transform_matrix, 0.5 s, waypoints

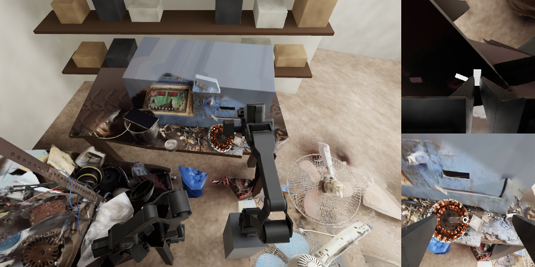R 348 -151 279, 77 0 -64, 0 -100 -1, 86. L -14 333 -10, 14 11 -98, -65 76 0, 5. Camera -174 36 981, 57 -1 -82, -6 -100 -3
right matrix: 0.641 -0.002 0.767 0.348 -0.005 -1.000 0.002 -0.151 0.767 -0.006 -0.641 0.279; gripper: 0.086
left matrix: -0.744 -0.654 0.135 -0.014 -0.645 0.756 0.113 0.333 -0.176 -0.003 -0.984 -0.010; gripper: 0.005

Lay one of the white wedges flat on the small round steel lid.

right matrix: 0.641 -0.001 0.767 0.348 -0.004 -1.000 0.002 -0.151 0.767 -0.005 -0.641 0.279
left matrix: -0.746 -0.652 0.138 -0.011 -0.642 0.758 0.114 0.321 -0.178 -0.004 -0.984 0.046; gripper: 0.000
